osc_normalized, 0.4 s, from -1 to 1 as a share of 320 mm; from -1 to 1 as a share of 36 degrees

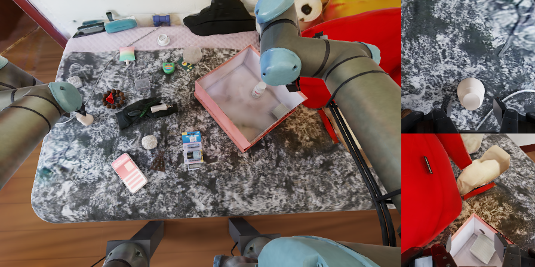R 618 -376 214, -12 -62 -77, -97 24 -4, 61. L 573 483 73, -1 0 -100, -11 99 0, 61. Camera 304 -16 713, 26 -2 -97, -3 -100 2

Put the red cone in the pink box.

[-0.108, -0.029, 0.115, 0.122, -0.055, -0.124, -0.41, 0.000, 0.000, 0.000, 0.000, 0.000, 0.000, -0.38]
